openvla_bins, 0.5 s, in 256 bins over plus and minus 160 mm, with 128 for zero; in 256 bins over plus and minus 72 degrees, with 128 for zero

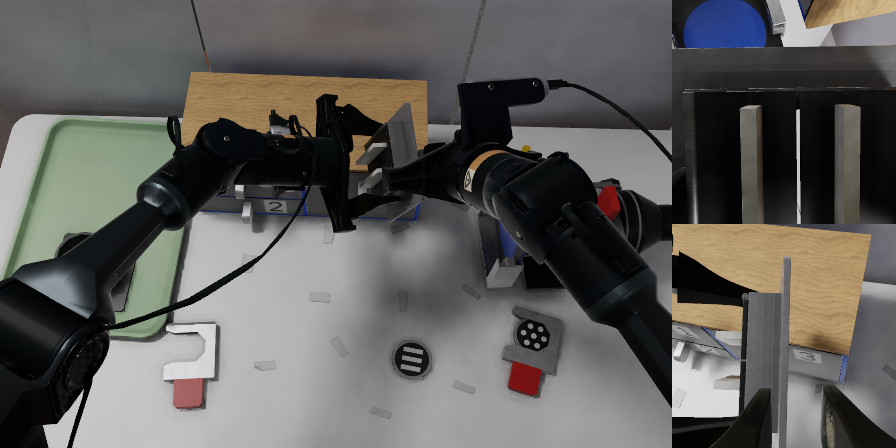R 109 -72 737, -26 -25 93, 96 -12 23, 21. L 58 -71 829, 84 -1 55, -13 -97 18, 84. Camera 956, 0 -45 -90

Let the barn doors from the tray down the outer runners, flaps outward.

128 128 128 128 128 128 56 128 128 129 128 127 127 110
